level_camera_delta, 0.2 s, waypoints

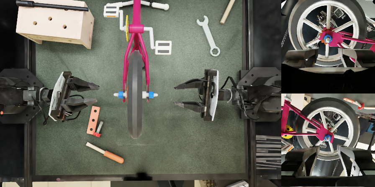R 111 526 1, -100 -1 1, -1 25 -97, 37. L -131 524 5, 100 -1 1, 0 54 84, 38. Camera 704, 1 100 1, 100 -1 0

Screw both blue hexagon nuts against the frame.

R502501501501500499501 L499503499500500501501
